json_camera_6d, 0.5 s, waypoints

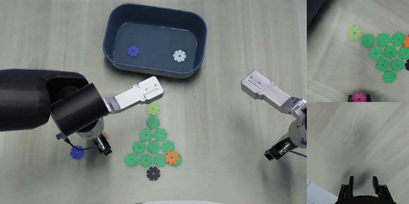R 274 96 783, 0 28 96, 77 -62 18, 42. L -123 83 830, 0 27 96, 51 83 -24, 31. Camera 858, -1 -28 -96
{"right": {"position": [0.274, 0.096, 0.783], "rotation": [-0.644, -0.734, 0.217, 0.765, -0.619, 0.178], "gripper": 0.042}, "left": {"position": [-0.123, 0.083, 0.830], "rotation": [0.861, -0.491, 0.135, 0.509, 0.828, -0.236], "gripper": 0.031}}

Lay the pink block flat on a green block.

{"right": {"position": [0.274, 0.096, 0.783], "rotation": [-0.643, -0.734, 0.217, 0.766, -0.618, 0.178], "gripper": 0.043}, "left": {"position": [-0.063, 0.115, 0.824], "rotation": [0.867, -0.482, 0.129, 0.498, 0.833, -0.242], "gripper": 0.024}}
